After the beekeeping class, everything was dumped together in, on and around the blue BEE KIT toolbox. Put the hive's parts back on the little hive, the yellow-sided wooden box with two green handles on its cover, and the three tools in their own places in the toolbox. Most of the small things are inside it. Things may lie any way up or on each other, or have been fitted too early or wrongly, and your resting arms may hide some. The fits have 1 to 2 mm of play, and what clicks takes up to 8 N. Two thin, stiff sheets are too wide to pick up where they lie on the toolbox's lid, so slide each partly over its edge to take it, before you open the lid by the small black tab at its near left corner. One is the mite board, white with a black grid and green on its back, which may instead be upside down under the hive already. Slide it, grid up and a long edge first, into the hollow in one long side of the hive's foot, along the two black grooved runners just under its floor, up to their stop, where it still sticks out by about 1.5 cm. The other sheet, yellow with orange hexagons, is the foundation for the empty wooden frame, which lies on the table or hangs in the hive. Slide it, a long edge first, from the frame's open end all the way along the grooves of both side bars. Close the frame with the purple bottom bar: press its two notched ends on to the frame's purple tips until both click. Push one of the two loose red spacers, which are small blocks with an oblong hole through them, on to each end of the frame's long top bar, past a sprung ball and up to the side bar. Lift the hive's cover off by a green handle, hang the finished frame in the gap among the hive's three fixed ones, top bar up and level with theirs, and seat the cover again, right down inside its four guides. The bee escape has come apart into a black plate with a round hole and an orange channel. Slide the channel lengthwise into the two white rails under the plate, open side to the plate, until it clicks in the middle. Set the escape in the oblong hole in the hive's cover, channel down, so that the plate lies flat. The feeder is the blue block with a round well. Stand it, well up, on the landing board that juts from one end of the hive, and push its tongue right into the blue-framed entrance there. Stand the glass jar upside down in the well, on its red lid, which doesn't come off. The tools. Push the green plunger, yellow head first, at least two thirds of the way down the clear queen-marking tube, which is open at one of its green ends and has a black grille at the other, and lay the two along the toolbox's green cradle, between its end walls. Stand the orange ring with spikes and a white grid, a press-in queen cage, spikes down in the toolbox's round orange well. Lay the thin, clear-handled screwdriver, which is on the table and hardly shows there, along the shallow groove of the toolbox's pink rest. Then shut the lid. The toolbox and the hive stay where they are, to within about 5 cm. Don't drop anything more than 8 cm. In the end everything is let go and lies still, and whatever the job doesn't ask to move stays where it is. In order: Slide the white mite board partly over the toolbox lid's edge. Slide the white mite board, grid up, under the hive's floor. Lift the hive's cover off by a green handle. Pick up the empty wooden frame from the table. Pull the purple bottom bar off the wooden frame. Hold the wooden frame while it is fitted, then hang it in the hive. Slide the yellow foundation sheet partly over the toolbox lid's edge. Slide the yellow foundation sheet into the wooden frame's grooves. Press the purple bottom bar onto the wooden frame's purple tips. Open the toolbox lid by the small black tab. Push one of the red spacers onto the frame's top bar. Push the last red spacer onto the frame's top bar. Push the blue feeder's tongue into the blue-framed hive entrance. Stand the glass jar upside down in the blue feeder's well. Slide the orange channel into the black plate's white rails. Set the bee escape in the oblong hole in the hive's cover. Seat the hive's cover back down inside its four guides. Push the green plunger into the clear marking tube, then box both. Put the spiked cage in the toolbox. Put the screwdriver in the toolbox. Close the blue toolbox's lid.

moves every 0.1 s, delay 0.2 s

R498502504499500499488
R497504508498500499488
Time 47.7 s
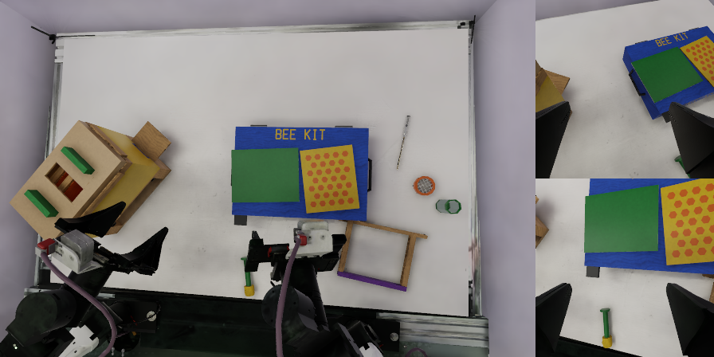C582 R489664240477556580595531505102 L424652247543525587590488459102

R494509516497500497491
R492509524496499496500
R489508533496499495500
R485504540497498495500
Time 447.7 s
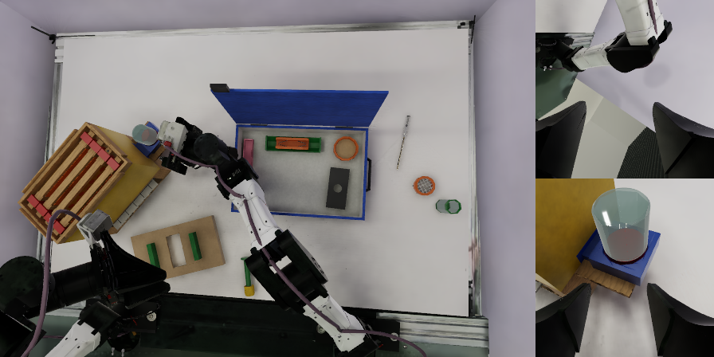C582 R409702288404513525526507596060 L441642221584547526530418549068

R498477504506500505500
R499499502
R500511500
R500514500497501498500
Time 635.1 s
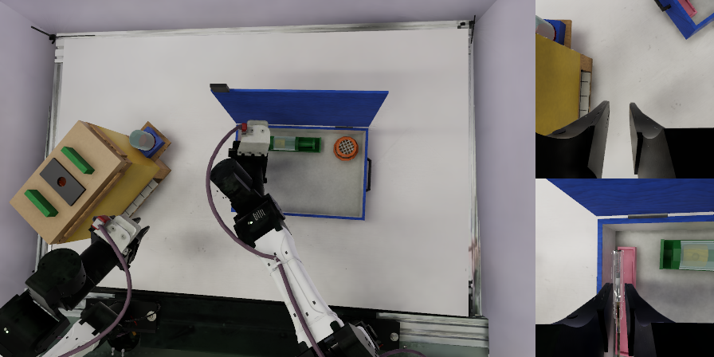C582 R463698282483565574597526499012 L416669242537566565578515440021

R501513498498502498490
R502507499
R502502499
hold
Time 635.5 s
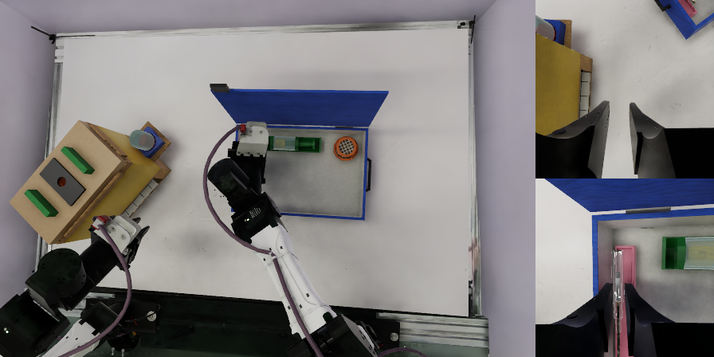C582 R463702282486567573597525496012 L416669242537566565578515440021

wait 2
R500503499
R499505499
R499508499
R498509500
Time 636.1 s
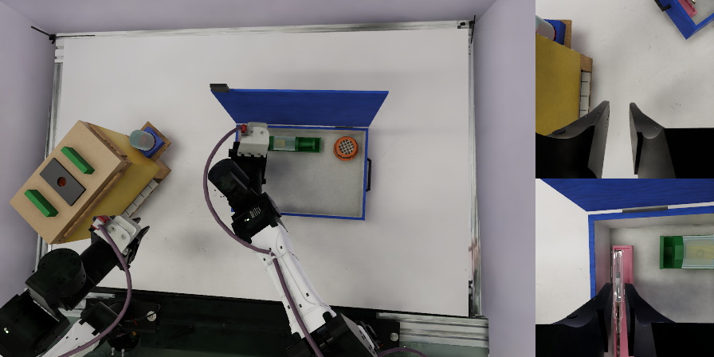C582 R463703281487567573597524495012 L416669242537566565578515440021

R497508500501499500490
R497508500
R497507500501498500490
R497506501
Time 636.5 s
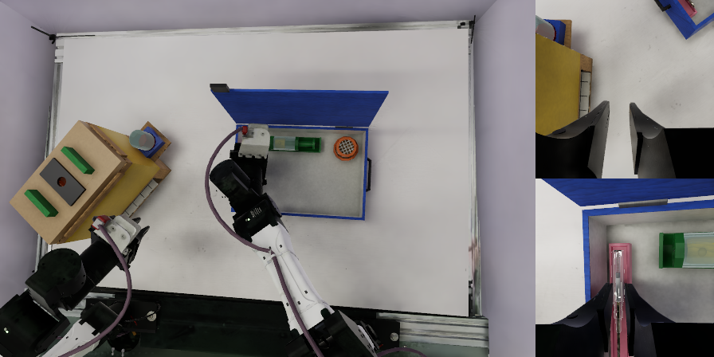C582 R463705281487567573597524496012 L416669242537566565578515440021

R497504501
R498502501
R498501501
hold
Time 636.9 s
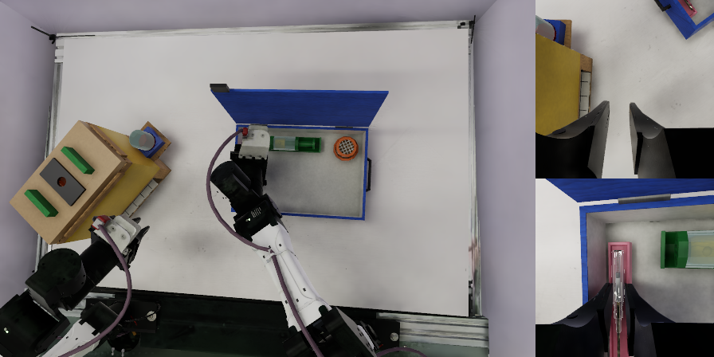C582 R463707281487567573597524496012 L416669242537566565578515440021

hold
hold
hold
hold
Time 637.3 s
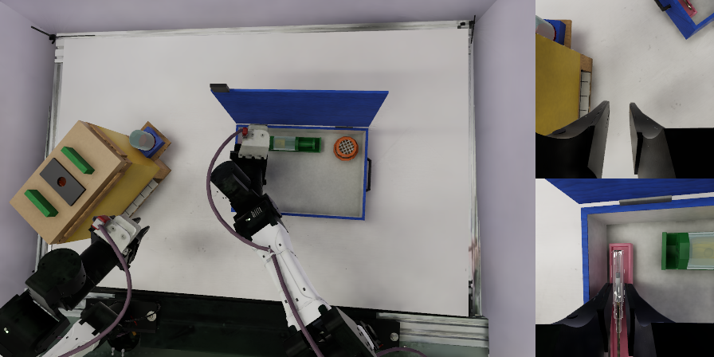C582 R462707281486566574597524496012 L416669242537566565578515440021

hold
hold
R499500499499499500514
R499500500499500501509
R499496499499500501507
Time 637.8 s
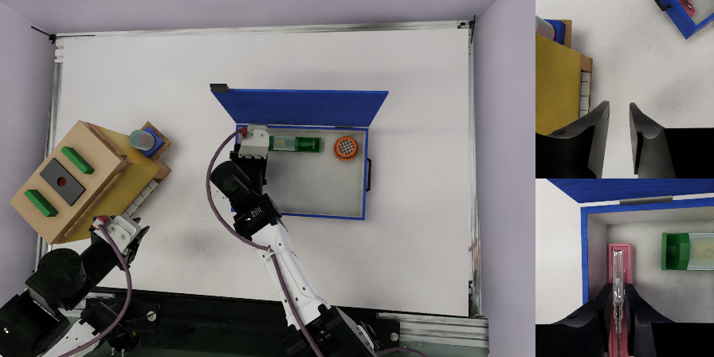C582 R462707281486566573597524497012 L416669242537566565578515440021

R502494499
R503489499
R503484498
R504475496
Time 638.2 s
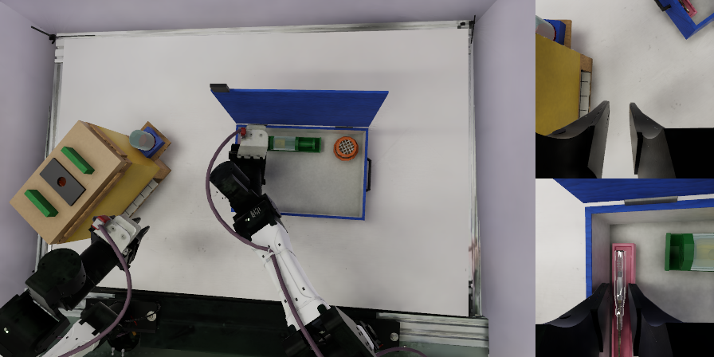C582 R462707281485566574597524498020 L416669242537566565578515440021

R505467494
R505453491
R506440489502501502500
R504444492503501503500
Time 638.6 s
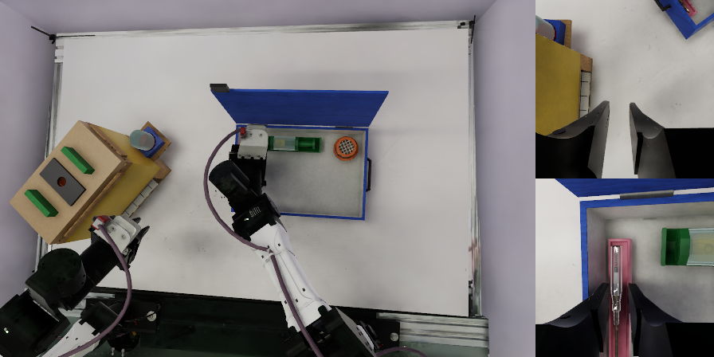C582 R463706280487569571598522497020 L416669242537566565578515440021

R502456494503501503500
R503474496
R503485496
R503485498
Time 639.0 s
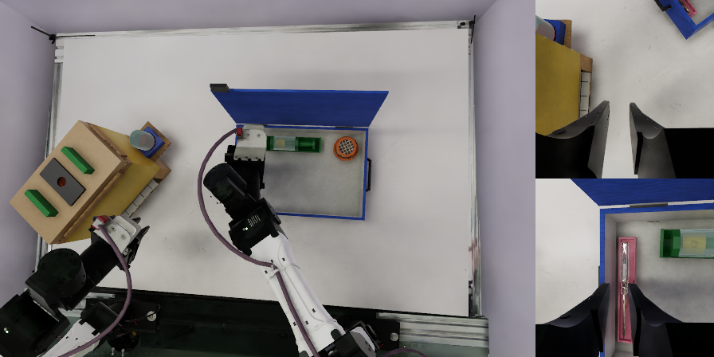C582 R463695278486567572597523498020 L416669242537566565578515440021

R502483499
R501483500502501502500
R500483501503501503500
R500486502503501502500
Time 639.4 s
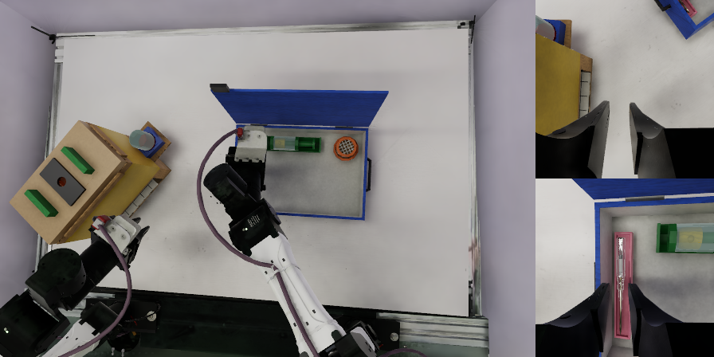C582 R464696277487569571598522497020 L416669242537566565578515440021

R500493501
hold
R500504501
R500504500
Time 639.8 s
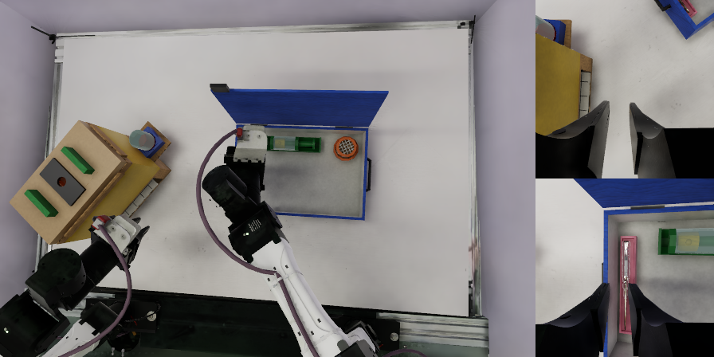C582 R464691277485566573597524498020 L416669242537566565578515440021

R501504500
R501504500
R501504500
R500504500
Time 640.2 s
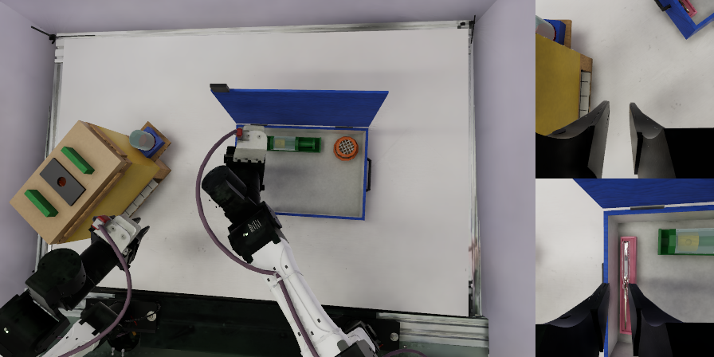C582 R464691278485566573597524497020 L416669242537566565578515440021

R500504500
R500504500
R500504500
R500499502502500499531
R500495505504500498531
R499484508509500497523
R498472512514501496500
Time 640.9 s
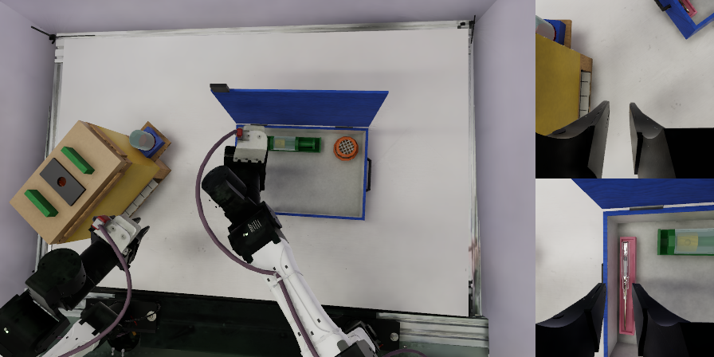C582 R464691278486566574597524497038 L416669242537566565578515440021

R496457517520501495500
R496444521524502494500
R496429525528502494500
R497419528531503493500
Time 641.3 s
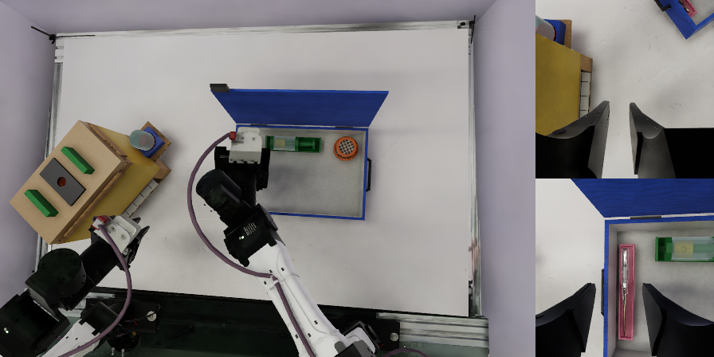C582 R463688279490561579598518498050 L416669242537566565578515440021

R499413527532504492500
R502430520525504494500
R502429518525504494500
R503430516524505494500
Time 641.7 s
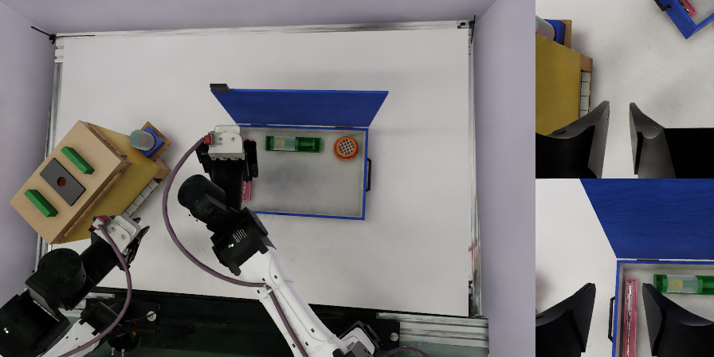C582 R461674285495544590599511500050 L416669242537566565578515440021

R503423516525505493500
R501428520523505494500
R502442523519505495500
R502467519512504496500
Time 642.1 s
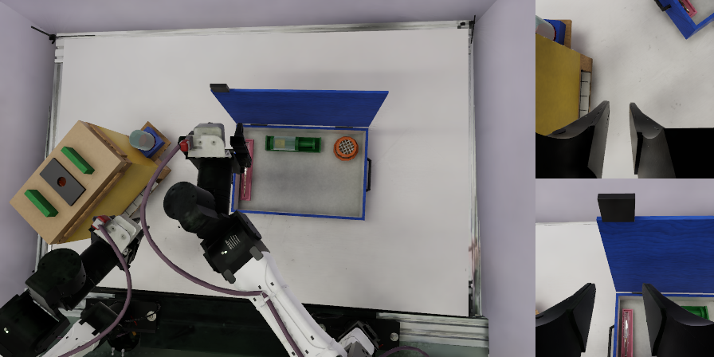C582 R461653291501521598600504499050 L416669242537566565578515440021

R501489514506502496500
R502499509502501496500
R502499507
R501498506
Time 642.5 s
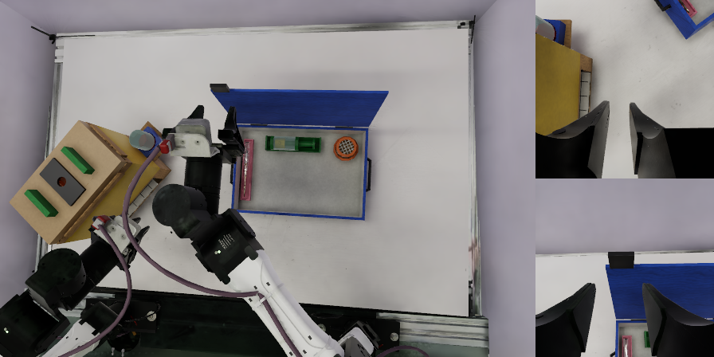C582 R461642295504509599600501496050 L416669242537566565578515440021

R500498506
R500498505
R500498504
R501498502
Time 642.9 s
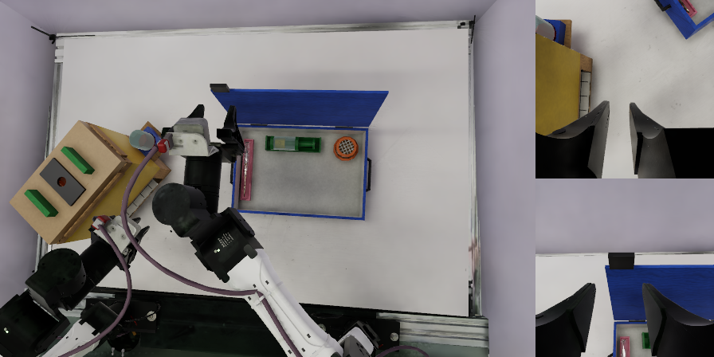C582 R461643295504509600600500496050 L416669242537566565578515440021

R501498502
hold
hold
hold
